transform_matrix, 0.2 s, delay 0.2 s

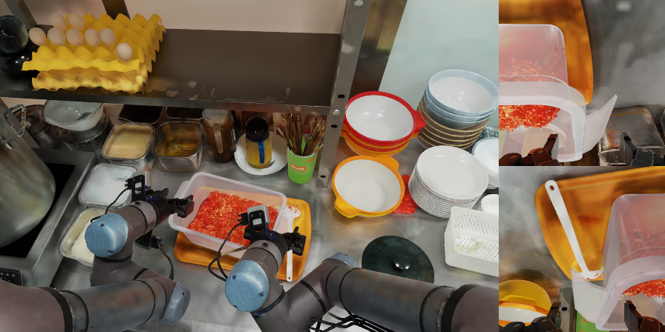R 407 -22 143, 73 -23 -64, 30 95 0, 70. L 502 260 138, 73 -23 -64, 30 95 0, 70. Camera -16 7 957, 60 6 -80, 4 -100 -5
right matrix: -0.611 0.303 0.732 0.407 0.194 0.953 -0.232 -0.022 -0.768 0.000 -0.641 0.143; gripper: 0.070
left matrix: -0.613 0.301 0.731 0.502 0.193 0.954 -0.231 0.260 -0.766 0.000 -0.642 0.138; gripper: 0.070

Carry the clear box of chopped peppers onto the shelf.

right matrix: -0.612 0.302 0.731 0.412 0.194 0.953 -0.232 -0.023 -0.767 0.000 -0.642 0.133
left matrix: -0.614 0.301 0.730 0.505 0.195 0.953 -0.230 0.260 -0.765 0.001 -0.644 0.126
